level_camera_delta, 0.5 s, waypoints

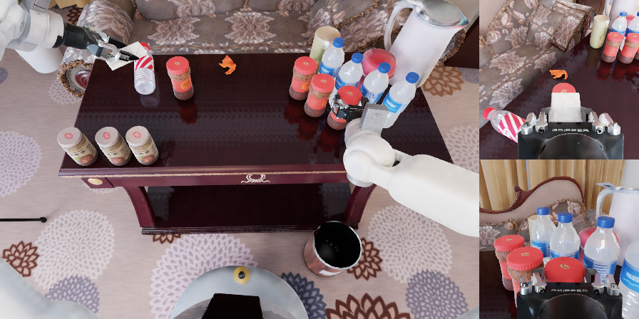R 313 640 577, 13 35 93, 99 0 -14, 66. L -285 531 625, 59 68 44, 60 0 -80, 50. Camera 764, 0 87 50, 100 0 0

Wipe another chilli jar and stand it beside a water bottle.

R500500500500500500511 L500500500500500500457
